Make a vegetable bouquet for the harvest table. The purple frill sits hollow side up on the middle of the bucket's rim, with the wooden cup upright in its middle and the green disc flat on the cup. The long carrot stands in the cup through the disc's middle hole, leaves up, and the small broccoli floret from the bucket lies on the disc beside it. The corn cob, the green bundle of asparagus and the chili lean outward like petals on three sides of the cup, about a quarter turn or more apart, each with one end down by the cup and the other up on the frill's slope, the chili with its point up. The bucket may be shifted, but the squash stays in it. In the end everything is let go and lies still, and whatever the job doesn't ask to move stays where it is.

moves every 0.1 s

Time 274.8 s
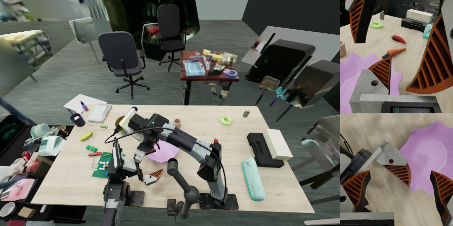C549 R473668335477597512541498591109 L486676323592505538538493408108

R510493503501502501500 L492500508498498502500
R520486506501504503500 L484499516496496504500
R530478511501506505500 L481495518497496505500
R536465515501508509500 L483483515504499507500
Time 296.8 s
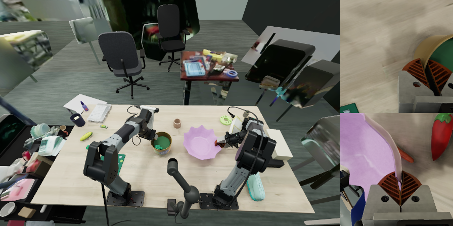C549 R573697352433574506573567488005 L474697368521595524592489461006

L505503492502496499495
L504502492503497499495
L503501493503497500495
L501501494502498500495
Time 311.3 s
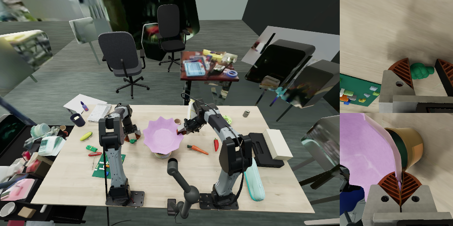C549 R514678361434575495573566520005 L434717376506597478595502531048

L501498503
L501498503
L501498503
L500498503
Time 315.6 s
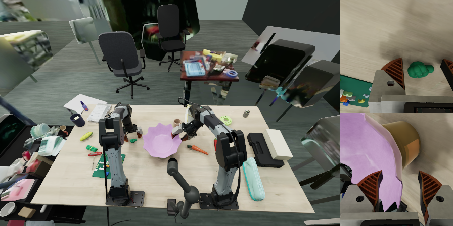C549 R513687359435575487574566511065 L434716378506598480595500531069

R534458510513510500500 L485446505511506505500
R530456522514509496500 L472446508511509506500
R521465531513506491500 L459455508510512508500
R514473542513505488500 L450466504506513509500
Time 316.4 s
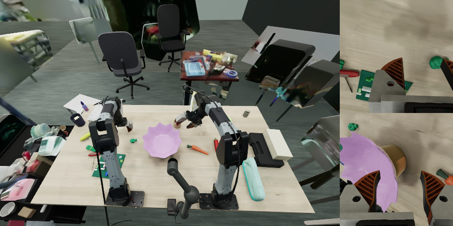C549 R521675376446584506584553514074 L417700383496600493599505514070

R502500531507504488500 L461486497500510508500
R503502531507504487507 L462490496499511508500
R502503536508505486507 L460493497498513508500
R499506543509505485500 L453495498498514508500
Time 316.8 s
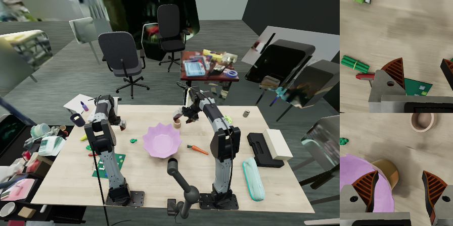C549 R519677387456589512589542515080 L405696385489599496599511504070

R502506530506504488500 L462496496497510507500
R503510529506505487507 L462497495497511507500
R503510532508506486507 L460496498498512508500
R500513539510506485500 L453496499499514508500
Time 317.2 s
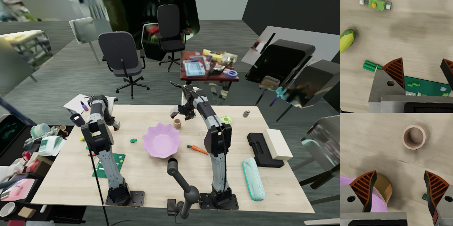C549 R517682395466593517594531515086 L394696386483599497598516494070

R502510529507505488500 L462496498499511507500
R504515527507505487500 L462497497498511507495
R505517527509505487500 L460497500498512508500
R504522530510505485500 L453498502499514509500
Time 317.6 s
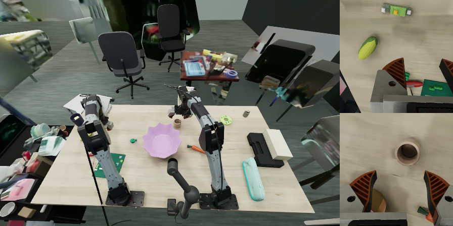C549 R516689403477595522597520514086 L382695387477597501596522484065

R504516522508504488500 L463499498498510507500
R507517516506505488500 L462499496498511507500
R508515515508505489500 L460499499499512507500
R509519512508505489500 L453500500499513508500
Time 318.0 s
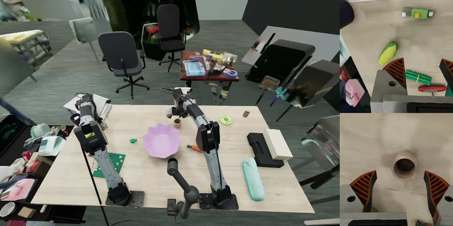C549 R515696408486595528598511514086 L371695389472596506592529474065

R511518504503504490500 L464500496498510506500
R511504502503504493500 L465503496497510506500
R510494506504503495500 L466503499498511507500
R509495505503503496500 L464504501499511507500
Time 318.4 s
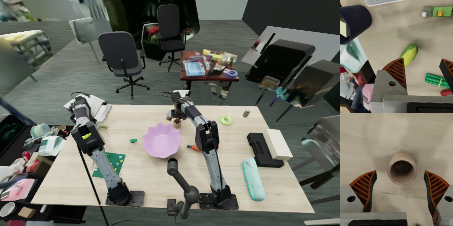C549 R516700407491595528599506513086 L360697390467594510587534466065

R508494504503503497500 L467504496497509506500
R507494504503502497500 L477503495497507504500
R506494503503502497500 L482504497498506504500
R504494503 L484504499499506504500
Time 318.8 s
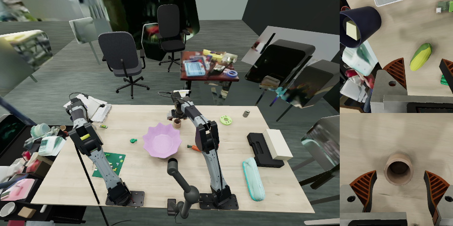C549 R517700408494595530599503511086 L353698391464592512583538459065

R502495502 L486507497499505503500
R500495501 L489511493497503501500
R499495500 L491515491496503500500
R499495500 L492517491496502500500
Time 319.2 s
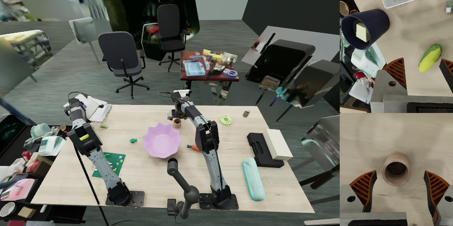C549 R518700408495595530599501511086 L349697392461591515580542456065

R499495500 L492517492497502501500
R499495500 L493518490496502500500
R499496500 L497516488495502499500
R499496500 L498512489496501499500
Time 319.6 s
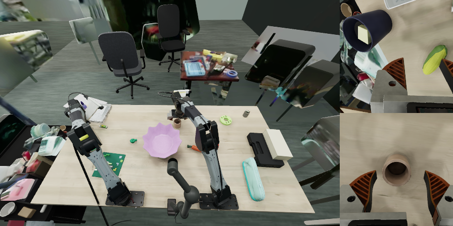C549 R518700408495595531599501511086 L347699392460590516578543454065

R499496500 L499512490497500499500
R500496499 L500512491497499498500
R500496499 L500510490497499498500
R500497500 L500509491497499498500
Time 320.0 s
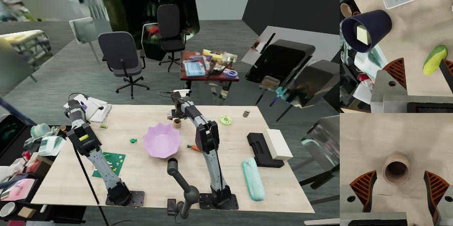C549 R518699408495595531599502511086 L347700392460590516578543454065

L501509491497499499500
L501507494
L501503497
L499497501
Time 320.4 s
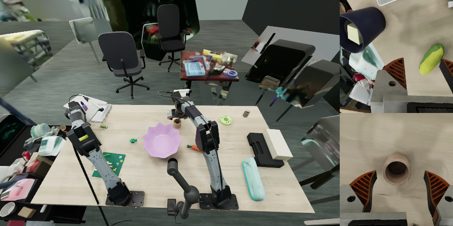C549 R518699408495595531599502511086 L347703390461591513579540453065

L499497501
L499497501
L500498501
L500497501
L500498501
L500498501
L500498501
L500498501
L500498501
L500498501
L500498501
L500498501
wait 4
R500502499
R499511499496500499500
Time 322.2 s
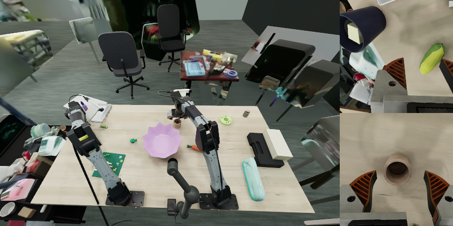C549 R518698408495595531599502511086 L347703390461591513579540453065

R497520500492500497500
R496530502492500497500
R497541501492500496500
R499540496491500496500
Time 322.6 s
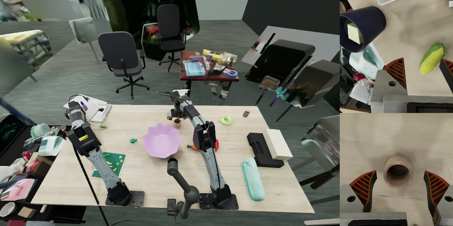C549 R517703409497597526599501511086 L347703390461591513579540453065

R499532497494500497500
R498524499497500499500
R498522499
R500525495496500499500
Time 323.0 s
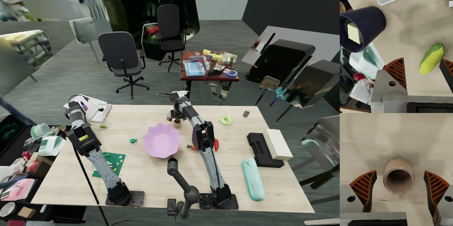C549 R516706410497597525599501511086 L347703390461591513579540453065

R501527493495500498500
R501526493496500498500
R501526494497500498500
R502523492496500498500
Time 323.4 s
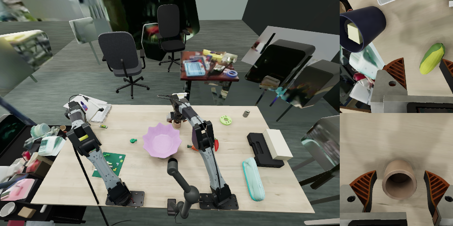C549 R516710410497597524599501511086 L347703390461591513579540453065

R502516493497500498500
R501511495
R501511495
R501510495
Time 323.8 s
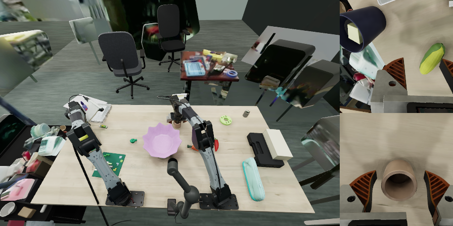C549 R517712409497597523599500511086 L347703390461591513579540453065

R501510495
R501508495
R500505497
hold
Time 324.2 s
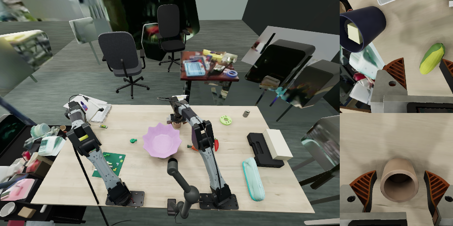C549 R517714408498598521599500511086 L347703390461591513579540453065

hold
hold
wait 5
R501499500500500500495
R501499500500500500495
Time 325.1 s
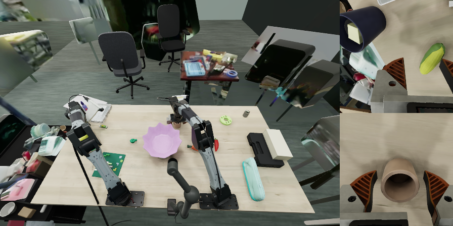C549 R516714408498598522599500511084 L347703390461591513579540453065

R501499500500500500491
R500499500500500500491
R501499500500500500491
R501499500500500500491
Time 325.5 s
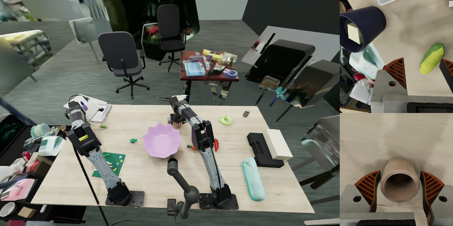C549 R516714408498598522599500511070 L347703390461591513579540453065

R500499500500500500491
R500499500500500500491
R500499501500500500491
R500499501500500500491
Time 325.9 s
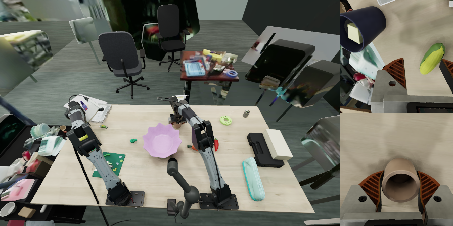C549 R516714408498598522599500511059 L347703390461591513579540453065

R500499501500500500491
R500499501500500500495
R500499501500500500495
R500488501502500501495
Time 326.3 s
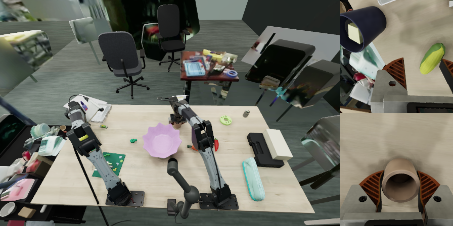C549 R517714408498598521599499511059 L347703390461591513579541453065

R499478502504500502506
R498457501508495504500
R496436500512491505500
R492418496515487507500
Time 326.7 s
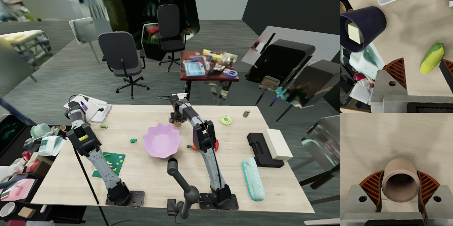C549 R517709407497597524599500513059 L347703390461591513579541453065

R487413493517484507500
R480421484514482507500
R474432476511481505500
R469444465507481504500
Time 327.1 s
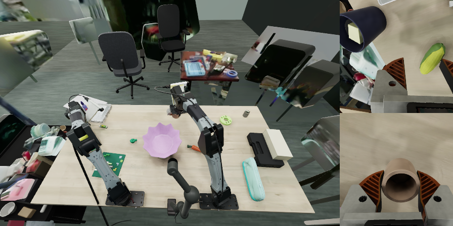C549 R512680405486591540596502528059 L347703390461591513579541453065

R466447459506481503500
R468453459505483503500
R471458461505485504500
R475463463504487504500
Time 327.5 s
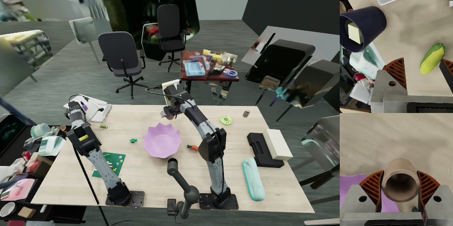C549 R502668393480589541590501543059 L347703390461591513579541453065

R484474473503490503500
R486483469500491502500
R486490464499490501500
R483494455498489500500
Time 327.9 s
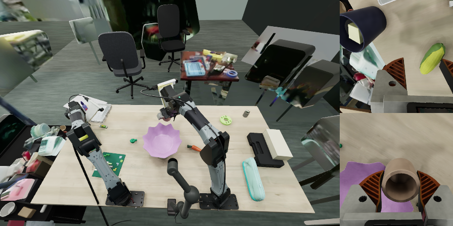C549 R497664385476588540587501550059 L347703390461591513579541453065

R486494464498490500500
R488498464498490500500
R492505462497491499500
R491509455496489498500
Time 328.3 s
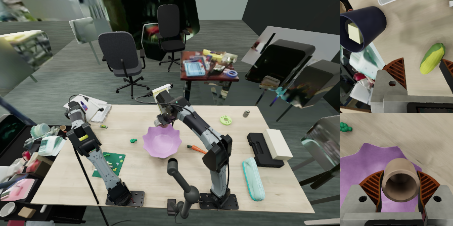C549 R494664375475590535583501556059 L347703390461591513579541453065

R490504467498491500500
R492508470498491500500
R495514472498492499500
R496518470497491498500
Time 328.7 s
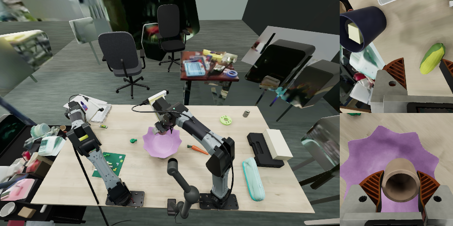C549 R491669364476592530578500563059 L347703390461591513579541453065

R494516472497491498500
R496508482498493500500
R497507487499494501500
R498508490499495501500
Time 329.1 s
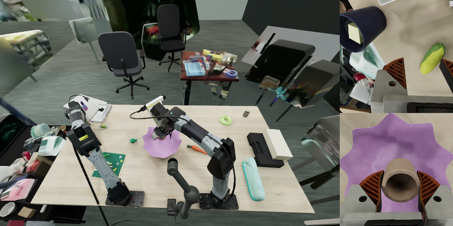C549 R491674359477594526575500567059 L347703390461591513579541453065

R498510489499494500500
R497509489499494500500
R497507490499494501500
R497506490499495501500
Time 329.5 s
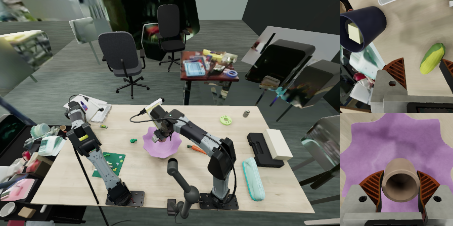C549 R491677358478594525573499569059 L347703390461591513579541453065

R497506491499495501500
R497506490498495501500
R497504491499495502500
R497501492499496502500
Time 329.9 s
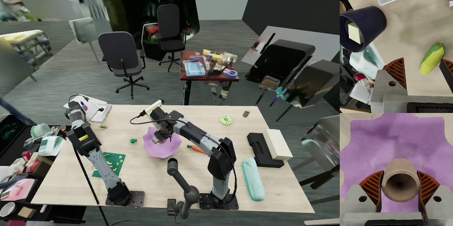C549 R491679357479595524572498570059 L347703390461591513579541453065

R497500492499496502500
R497498493499496502500
R497498493499496502500
R497498493499497502500
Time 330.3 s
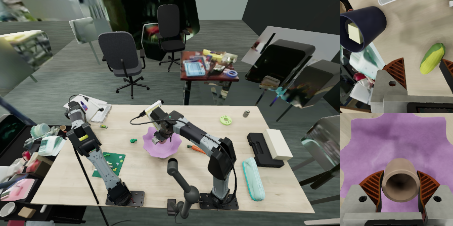C549 R491680357478595523571499571059 L347703390461591513579541453065

R498498494499497502500
R499499496
R499499498
hold
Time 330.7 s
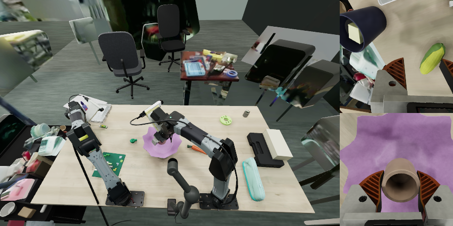C549 R490679355476595522569500572059 L347702390461591513579541453065

hold
hold
R501509503498501497500 L501506496498506498500
R502517505495501493500 L503512492496513497500
R502523505494501492500 L503520489494518496500
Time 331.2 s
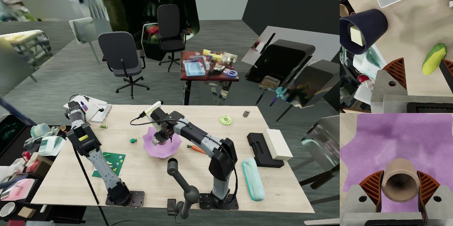C549 R491680355478595520569501572059 L346702390461591515575541449065

R500526507494501492500 L506528486492519493500
R500522508495501494500 L507529487492516493500
R500516508497501496500 L507529490494512494500
R499513508 L508531491495508494500
